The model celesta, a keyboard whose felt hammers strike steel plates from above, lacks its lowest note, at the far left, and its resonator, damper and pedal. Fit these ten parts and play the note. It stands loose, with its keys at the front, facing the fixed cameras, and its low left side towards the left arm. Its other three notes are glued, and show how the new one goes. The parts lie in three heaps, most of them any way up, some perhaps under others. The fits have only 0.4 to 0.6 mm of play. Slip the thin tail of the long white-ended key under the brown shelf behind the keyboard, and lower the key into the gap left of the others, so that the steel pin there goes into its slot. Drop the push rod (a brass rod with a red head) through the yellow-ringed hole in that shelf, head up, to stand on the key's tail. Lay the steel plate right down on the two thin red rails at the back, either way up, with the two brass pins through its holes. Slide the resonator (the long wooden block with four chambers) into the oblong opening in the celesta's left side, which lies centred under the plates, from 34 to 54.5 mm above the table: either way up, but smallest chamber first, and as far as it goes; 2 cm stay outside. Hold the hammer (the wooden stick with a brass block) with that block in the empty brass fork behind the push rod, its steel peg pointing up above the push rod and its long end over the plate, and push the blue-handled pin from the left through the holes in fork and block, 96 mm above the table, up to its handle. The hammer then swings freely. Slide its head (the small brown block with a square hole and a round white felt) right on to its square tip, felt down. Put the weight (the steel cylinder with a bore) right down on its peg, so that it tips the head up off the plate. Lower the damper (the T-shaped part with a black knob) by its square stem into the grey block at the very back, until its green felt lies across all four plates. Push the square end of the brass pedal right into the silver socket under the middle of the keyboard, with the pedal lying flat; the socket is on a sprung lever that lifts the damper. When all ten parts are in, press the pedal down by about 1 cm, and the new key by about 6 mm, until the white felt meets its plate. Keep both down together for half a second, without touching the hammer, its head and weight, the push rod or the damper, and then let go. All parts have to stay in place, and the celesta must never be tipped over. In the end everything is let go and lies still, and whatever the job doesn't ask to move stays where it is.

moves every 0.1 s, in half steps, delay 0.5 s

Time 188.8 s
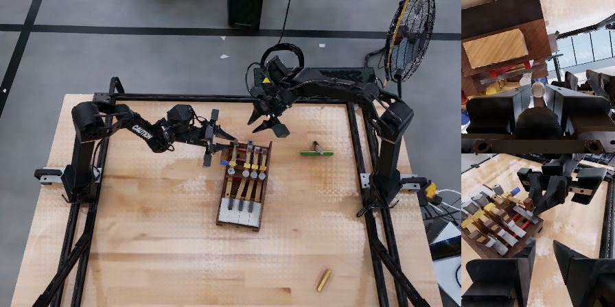C566 R520737380432568473458494591027 L510738366598519491514477596015

R506510509490522523500
R505508506493520520500
R505508506494516518500
R504506505495512514500
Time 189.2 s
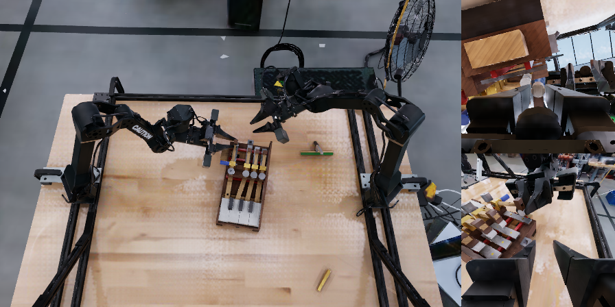C566 R521740382417552482477495597027 L510738366598519491514477596015

R504506505494510511500
R502504504497508508500
R502502501499504504500
hold
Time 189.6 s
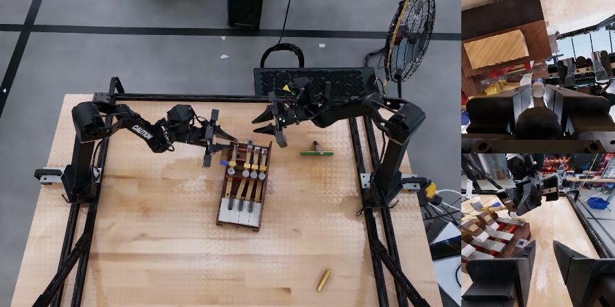C566 R522742384408540493491498600027 L510738366598519491514477596015

hold
hold
hold
hold
